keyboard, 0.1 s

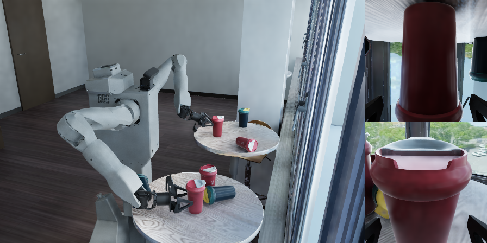R 28 800 1212, 99 4 13, 13 -1 -99, 89. L 200 776 2104, 94 35 1, -2 1 100, 89. Base. Head 0 32. Camera 871, 0 34 94, 100 0 0

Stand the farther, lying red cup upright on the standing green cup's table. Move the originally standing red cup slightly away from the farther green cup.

R> a9 r1 s2 e1 L> a5 r5 s4 k2 q2 j2
